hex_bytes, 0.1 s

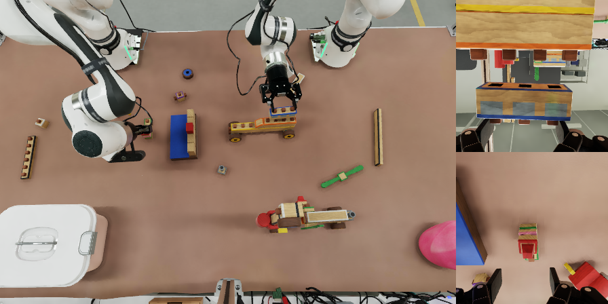R -364 823 409, -3 84 54, -100 1 -7, 63. L 186 742 438, 10 -2 -100, 100 0 10, 77. Camera 933, -2 94 35, 100 2 0

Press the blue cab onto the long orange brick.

8008008008008008004908017FA803800800800974
